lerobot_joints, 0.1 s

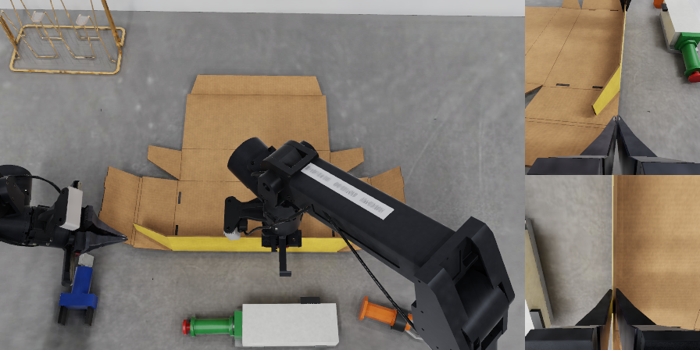R joints 42 116 93 -66 0 -47, 286 -42 62, -3 0 -100, 100 0 -3, 3. L joints 13 101 56 -54 54 104, 283 225 66, 7 -81 -58, -100 -9 0, 0. Camera 1 -3 853, 45 -1 -89, 1 -100 1
{"right_j1.pos": 42.0, "right_j2.pos": 116.1, "right_j3.pos": 92.6, "right_j4.pos": -65.8, "right_j5.pos": -0.1, "right_j6.pos": -47.4, "right_grip.pos": 3, "left_j1.pos": 13.2, "left_j2.pos": 101.3, "left_j3.pos": 55.8, "left_j4.pos": -54.3, "left_j5.pos": 54.0, "left_j6.pos": 104.1, "left_grip.pos": 0}

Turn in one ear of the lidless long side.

{"right_j1.pos": 42.0, "right_j2.pos": 116.6, "right_j3.pos": 92.9, "right_j4.pos": -65.8, "right_j5.pos": -0.2, "right_j6.pos": -47.7, "right_grip.pos": 0, "left_j1.pos": 8.1, "left_j2.pos": 102.3, "left_j3.pos": 54.6, "left_j4.pos": -43.6, "left_j5.pos": 54.6, "left_j6.pos": 95.0, "left_grip.pos": 0}
